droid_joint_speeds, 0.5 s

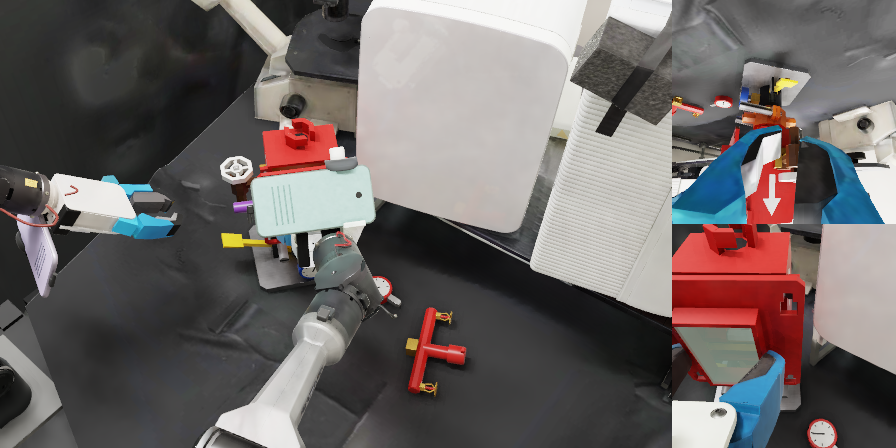R joints 14 81 -62 58 34 66, 413 -44 215, 64 58 -51, 68 -73 1, 68. L joints -5 59 -59 -16 58 -20, 315 140 194, 65 -32 -69, 45 90 1, 18. Camera -191 -482 1119, 53 34 -78, 54 -84 0

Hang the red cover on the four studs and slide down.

[0.04, 0.04, -0.02, 0.02, -0.06, 0.01, 0.79, 0.00, 0.02, -0.02, 0.00, 0.02, 0.00, 0.87]
